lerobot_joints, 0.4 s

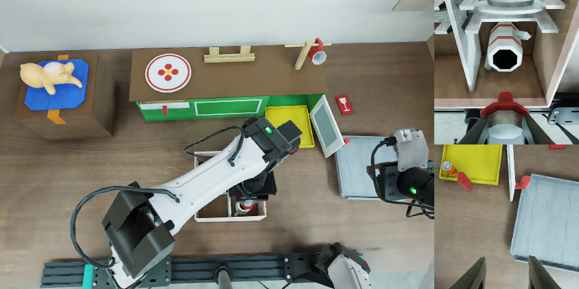R joints -38 59 64 -72 -21 -40, 205 -331 240, 50 6 -87, 11 -99 0, 28. L joints -56 114 100 -86 14 -54, 165 -53 150, -30 -1 -95, 2 -100 1, 23. Camera 68 28 791, 35 -1 -94, -3 -100 0
{"right_j1.pos": -38.0, "right_j2.pos": 58.6, "right_j3.pos": 64.2, "right_j4.pos": -72.4, "right_j5.pos": -20.8, "right_j6.pos": -40.0, "right_grip.pos": 30, "left_j1.pos": -55.6, "left_j2.pos": 113.9, "left_j3.pos": 100.3, "left_j4.pos": -85.7, "left_j5.pos": 14.3, "left_j6.pos": -54.0, "left_grip.pos": 25}

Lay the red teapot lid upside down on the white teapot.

{"right_j1.pos": -38.0, "right_j2.pos": 58.6, "right_j3.pos": 64.2, "right_j4.pos": -72.4, "right_j5.pos": -20.8, "right_j6.pos": -40.0, "right_grip.pos": 30, "left_j1.pos": -55.2, "left_j2.pos": 114.8, "left_j3.pos": 100.0, "left_j4.pos": -85.6, "left_j5.pos": 14.6, "left_j6.pos": -54.4, "left_grip.pos": 20}
